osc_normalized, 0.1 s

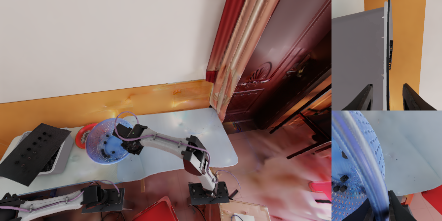R 207 132 230, 15 29 -95, -41 -85 -32, 10. L 25 746 143, 91 41 -2, 1 2 100, 31. Camera -91 -40 944, 62 -4 -79, -6 -100 0

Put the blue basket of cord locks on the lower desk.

[-0.038, 0.143, -0.053, 0.015, -0.010, 0.058, 1.00, 0.000, 0.000, 0.000, 0.000, 0.000, 0.000, 0.29]
